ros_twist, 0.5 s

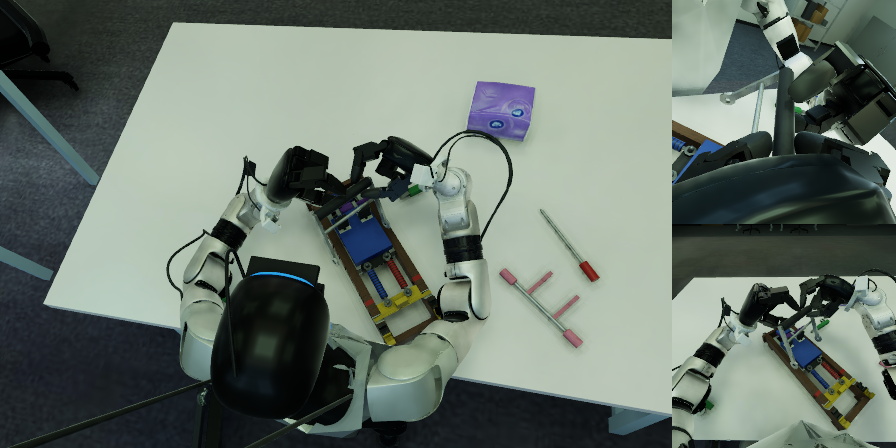R 319 -16 178, -61 73 -30, 58 67 46, 16, tips -28 75 127, -27 98 122, -56 44 53. L 289 11 191, -16 -95 -27, -2 -27 96, 31, tips 24 63 123, 29 105 124, 53 40 49. Camera -98 -164 902, 42 21 -88, 20 -97 -14

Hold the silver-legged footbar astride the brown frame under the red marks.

right_twist: {linear: {x: -0.001, y: -0.001, z: 0.000}, angular: {x: 0.00, y: 0.00, z: 0.00}}
right_gripper: {position: 0.000}
right_thumb: {thumb_x: 0.000, thumb_y: 0.000, thumb_z: 0.000}
right_index: {index_x: 0.000, index_y: 0.000, index_z: 0.000}
right_middle: {middle_x: 0.000, middle_y: 0.000, middle_z: 0.000}
left_twist: {linear: {x: 0.000, y: -0.004, z: -0.002}, angular: {x: 0.00, y: 0.00, z: 0.01}}
left_gripper: {position: 0.000}
left_thumb: {thumb_x: -0.004, thumb_y: 0.014, thumb_z: -0.003}
left_index: {index_x: -0.003, index_y: -0.011, index_z: -0.003}
left_middle: {middle_x: 0.000, middle_y: 0.000, middle_z: 0.000}
